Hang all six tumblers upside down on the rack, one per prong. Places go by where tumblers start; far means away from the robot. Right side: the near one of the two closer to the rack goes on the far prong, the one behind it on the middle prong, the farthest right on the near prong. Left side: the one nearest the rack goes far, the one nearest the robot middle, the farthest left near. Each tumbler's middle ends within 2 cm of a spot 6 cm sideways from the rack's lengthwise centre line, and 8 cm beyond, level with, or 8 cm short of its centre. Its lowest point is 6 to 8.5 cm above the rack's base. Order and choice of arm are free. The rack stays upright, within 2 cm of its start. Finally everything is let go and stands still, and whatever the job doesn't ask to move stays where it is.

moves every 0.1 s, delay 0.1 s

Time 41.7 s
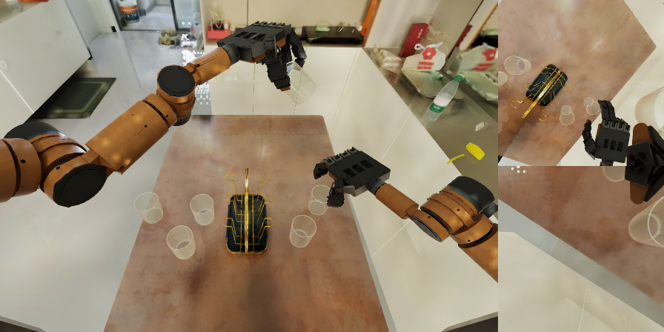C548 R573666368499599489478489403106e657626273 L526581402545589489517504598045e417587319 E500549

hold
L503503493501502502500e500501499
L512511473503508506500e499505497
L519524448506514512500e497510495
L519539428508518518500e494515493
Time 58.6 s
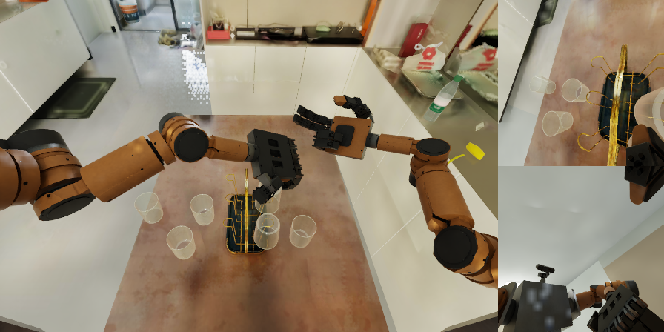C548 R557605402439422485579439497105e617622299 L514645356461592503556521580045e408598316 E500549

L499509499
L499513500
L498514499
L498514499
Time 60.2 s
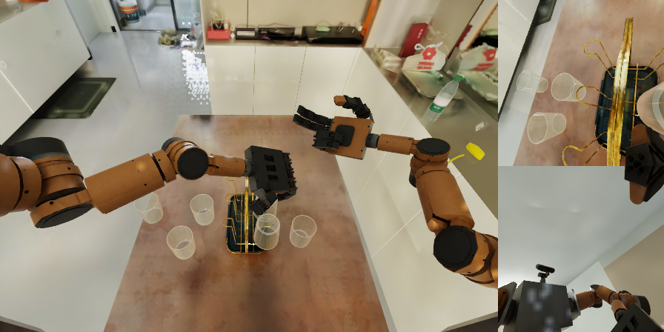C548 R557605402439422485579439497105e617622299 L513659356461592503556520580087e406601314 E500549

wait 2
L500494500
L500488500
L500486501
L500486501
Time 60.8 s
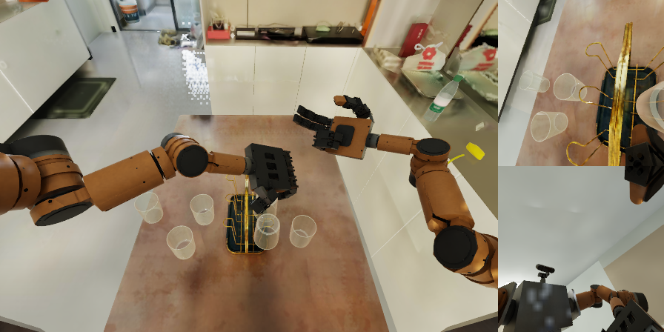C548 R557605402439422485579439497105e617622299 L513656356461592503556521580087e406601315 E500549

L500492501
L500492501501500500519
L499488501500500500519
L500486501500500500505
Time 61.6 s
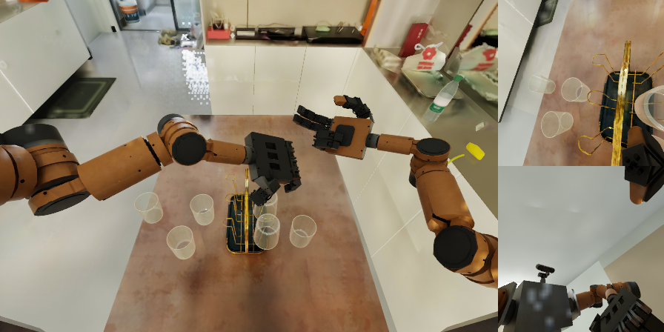C548 R557605402439422485579439497105e617622299 L513647356461592503556521580106e405597318 E500549

hold
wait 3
L506492503500499497500e502499500
L521471513498496490500e507497499
L534444526496492481500e514495497
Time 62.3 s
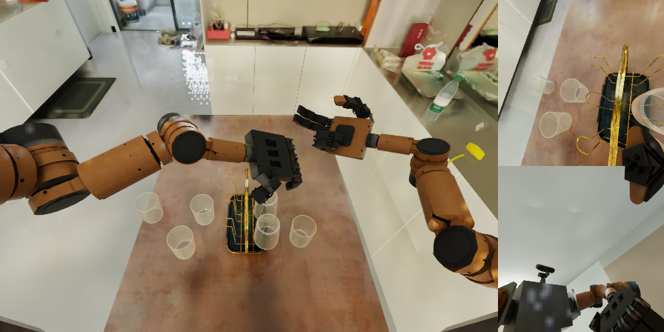C548 R557605402439422485579439497105e617622299 L515643358465594502555518581106e406596318 E500549

L538422539495487473500e517494496
L532410551494483469500e519492496
L518408560493481469500e520490496
L503417562492481471500e519490496
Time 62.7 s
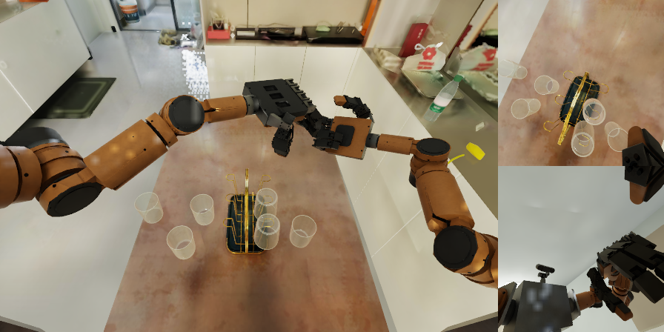C548 R557605402439422485579439497105e617622299 L529608378508599492541504591106e413593317 E500549

L491432558492482475500e516491496
L486453546493486481500e512493497
L489474528496491489500e507496498
L496492509498497496500e502499499
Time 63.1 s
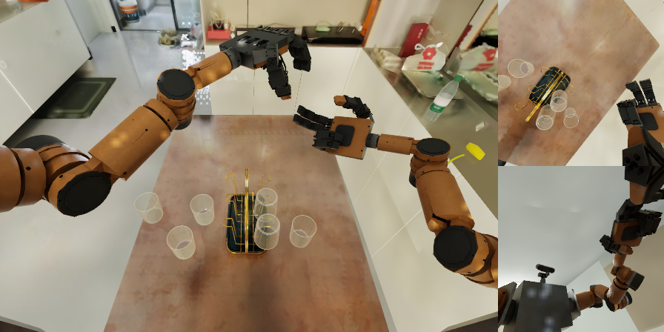C548 R557605402439422485579439497105e617622299 L526582400542590489519503598106e420590315 E500549

hold
hold
hold
hold
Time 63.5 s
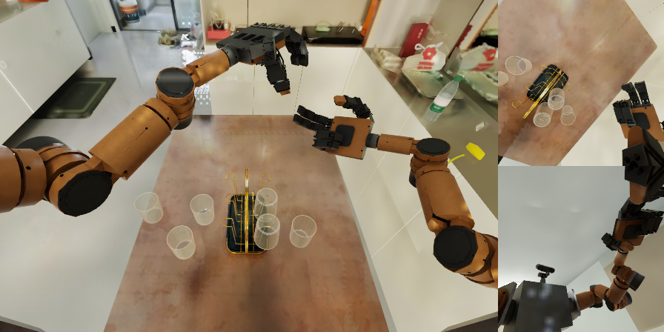C548 R557605402439422485579439497105e617622298 L525581401544589488517504598106e420589315 E500549

R498507498502500496500e501501498
R493524491506500486500e505505492
R489546482512499473500e509510484
R488566472518496462500e513513476
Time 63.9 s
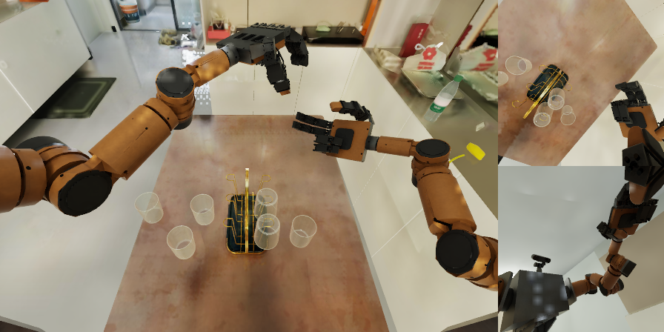C548 R555613399427435479568427492105e618624295 L525581401544589488517504598106e420589315 E500549

R492578463523493454500e518514469
R498584455528489449500e521515463
R503580448531483447500e524513458
R506569444533479448500e526510456
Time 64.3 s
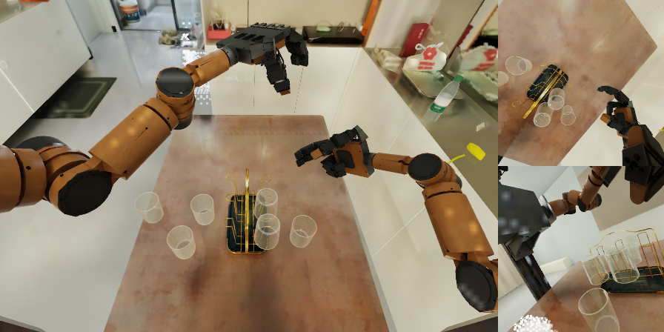C548 R553647382412513455506408460105e626629282 L525581401544589488518504598106e420589315 E500549

R507553442535476452500e527506454
R503535440534474458500e527502454
R496518441531473465500e525499459
R490504444528475472500e522496464
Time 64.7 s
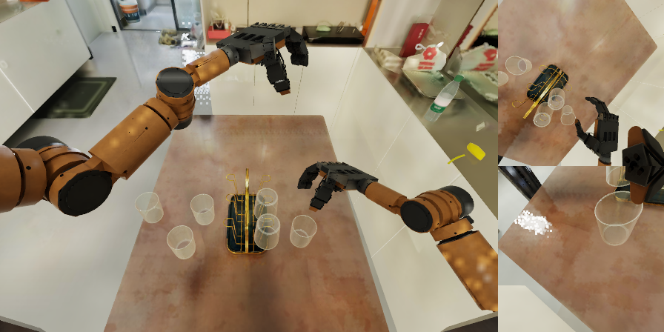C548 R555667357467586462478453414105e638632263 L525581401544589488518504598106e420589315 E500549

R487494451524479480500e519495470
R488492462517484487500e514495478
R492494477509491494500e508497488
R497498491503497498500e503499496
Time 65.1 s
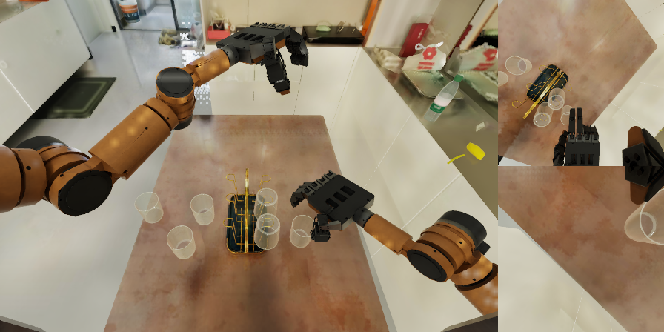C548 R551665338501599488496488401106e645630252 L525581401544589488518504598106e420589315 E500549

hold
hold
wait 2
R500506501
R501512501
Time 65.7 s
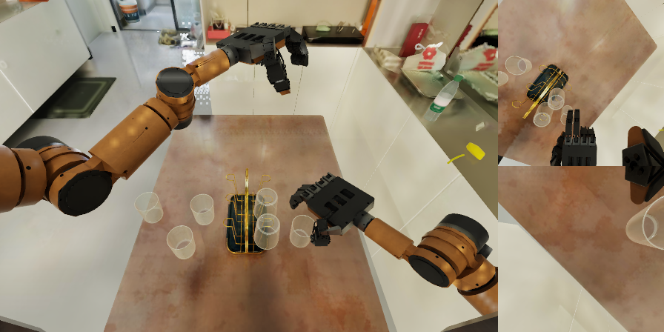C548 R551665337502599490498490401106e646630251 L525581401544589488518504598106e420589315 E500549

R501510501500500501500
R501510500
R501513500
R500514500
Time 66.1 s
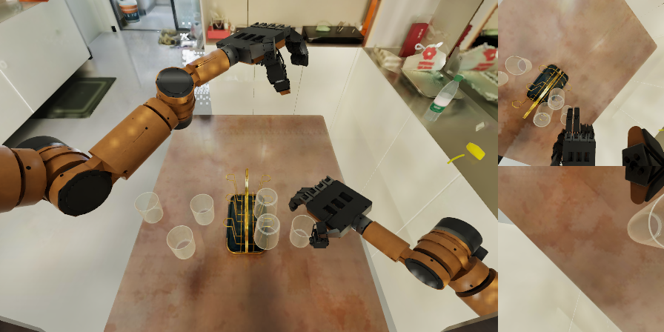C548 R551670338501599490498490401106e646629250 L525581401544589488518504598106e420589315 E500549

R500514499e495500494
R500510499e496500494
R500511499
R500513500
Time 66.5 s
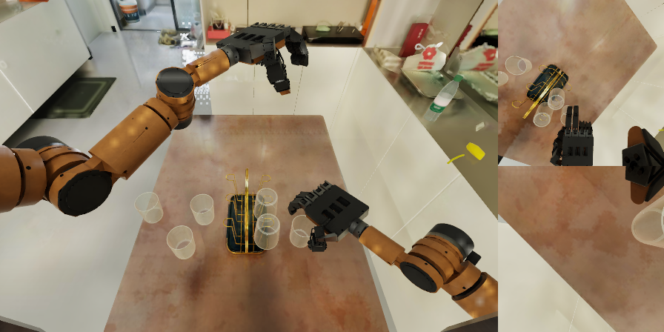C548 R551675338501599490498490401106e645629248 L525581401544589488518504598106e420589315 E500549

R500513500
R500512500
R500511500
R499508502500500500485
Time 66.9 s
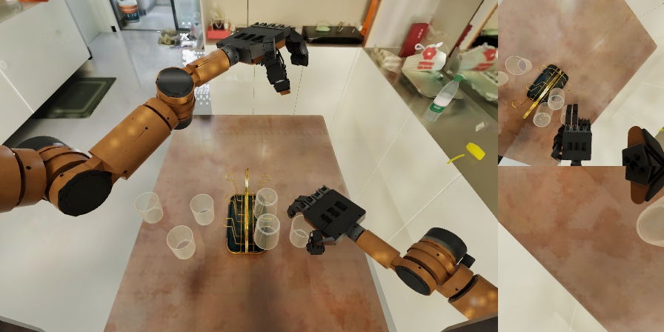C548 R551681338501599490498490401106e645630248 L525581401544589488518504598106e420589315 E500549

R497507504500500500485
R497505504
R498502502500500500460
R499501501500500500460
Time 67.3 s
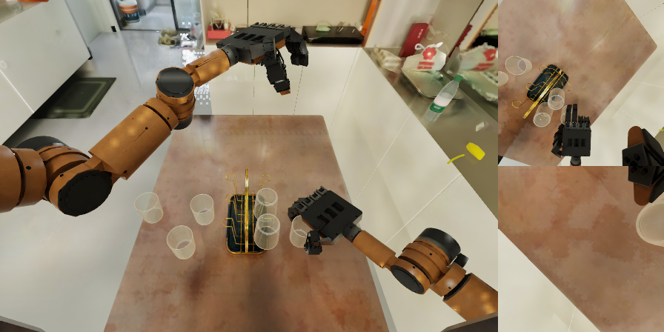C548 R550683339501599490498490401078e644630249 L525581401544589488518504598106e420589315 E500549

R500500500500500500481
R501500500500500500495
hold
hold
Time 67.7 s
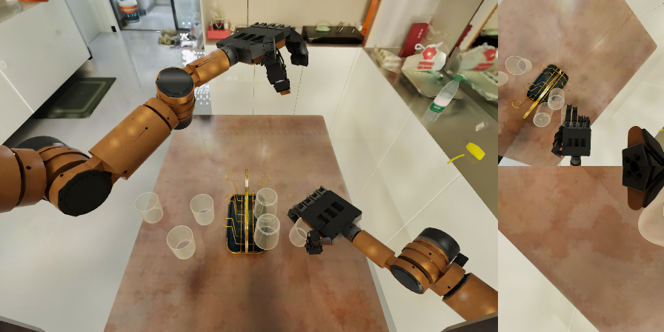C548 R550683339501599490498490401045e643630249 L525581401544589488518504598106e420589315 E500549

hold
hold
R500494500
R500488500
R500488500
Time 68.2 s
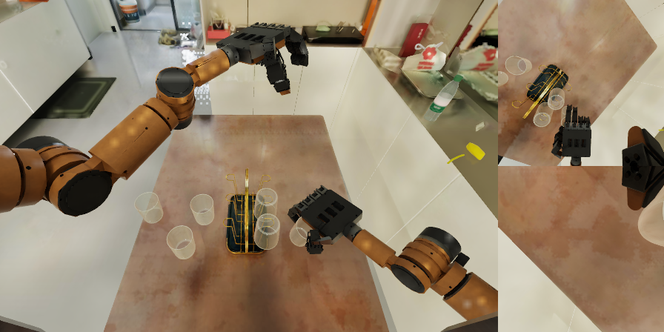C548 R550682339501599490498490401045e644630250 L525581401544589488518504598106e420589315 E500549

R500488500
R500487500
R500488500
R500494501
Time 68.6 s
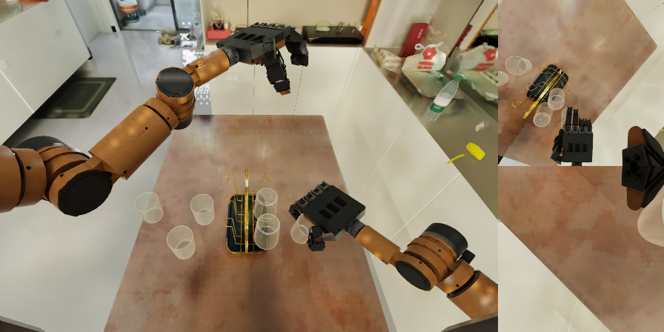C548 R550676339501599490498490401045e644630250 L525581401544589488518504598106e420589315 E500549

hold
hold
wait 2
R501501504498502501500e497501501
R506504516492507505500e493503508
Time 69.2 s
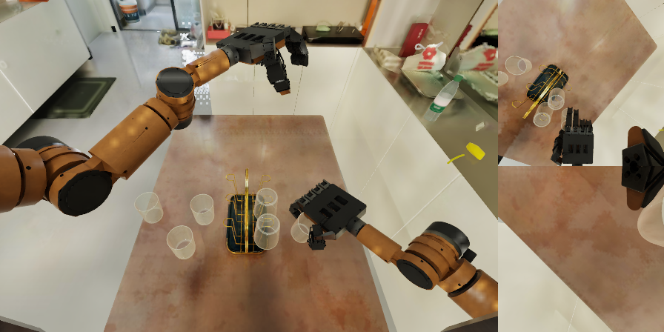C548 R550676339501599489497489401045e644630251 L525581401544589488518504598106e420589315 E500549

R511504530485514510500e489504517
R513501542480519516500e484505524
R511495550476523523500e481504530
R507484552471526530500e478503536
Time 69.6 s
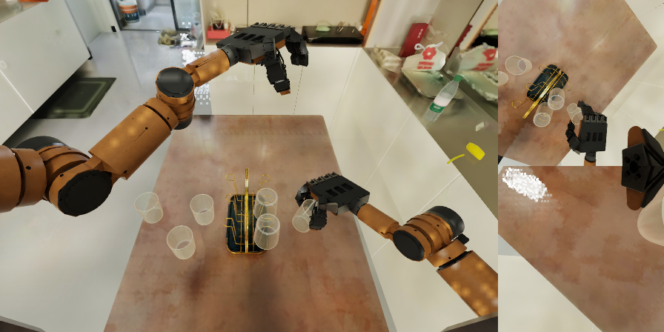C548 R555677354475591466479460411044e638631259 L525581401544589488518504598106e420589315 E500549

R501469555470526537500e476500539
R495453554469525543500e475497541
R492437552469522547500e475493542
R492422550470518550500e476490541
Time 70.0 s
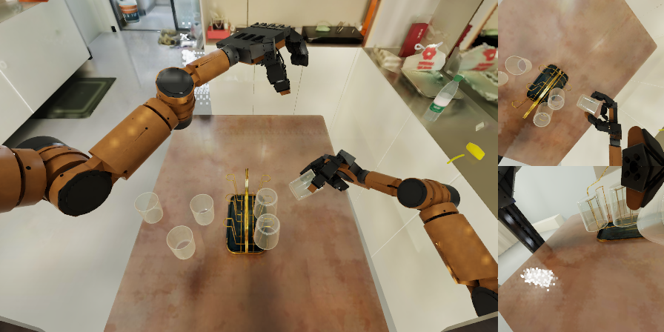C548 R554661377418533454492413452044e628631275 L525581401544589488518504598106e420589315 E500549

R496414545472513550500e478488539
R503411539476509549500e480486534
R509417532480505544500e483487529
R512430524484502537500e487488523
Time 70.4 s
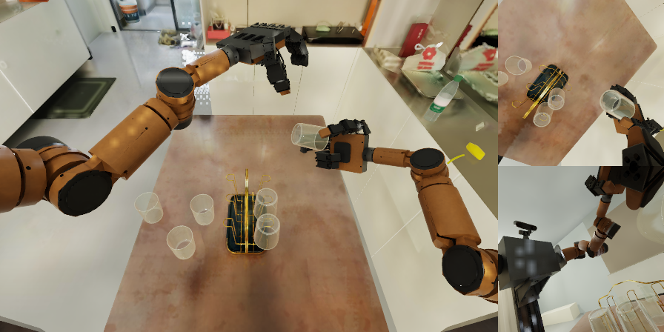C548 R553623395418449474556418487044e619626291 L525581401544589488518504598106e420589315 E500549

R512447516490501527500e491491516
R508470508495500515500e495495509
R503490503498500505500e498498504
hold
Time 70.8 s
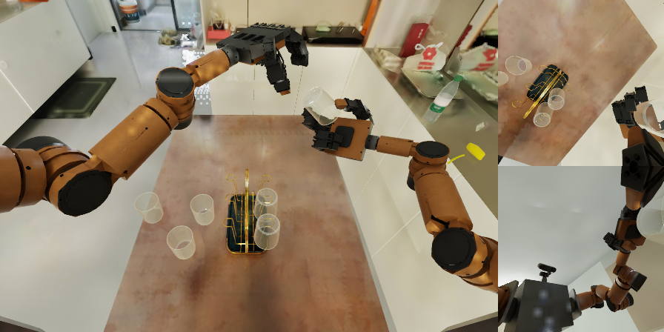C548 R557604401441421484580440497044e615622298 L525581401544589488518504598106e420589315 E500549

hold
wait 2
R486490501e494497504
R456466503500499498500e480492510
R438447501501499497500e470487515
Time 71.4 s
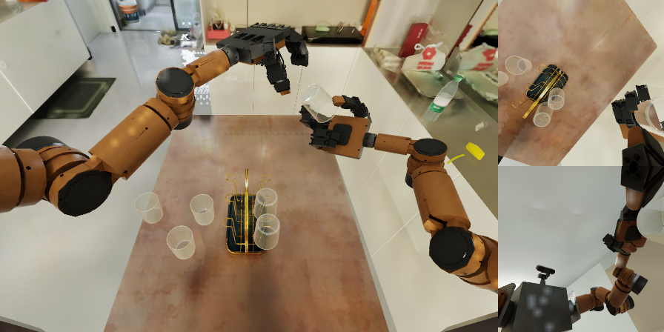C548 R552600402441421485580440497044e613622299 L525581401544589488518504598106e420589315 E500549

R451454498502500498500e476489511
R480479498e490495505
R497496499
hold
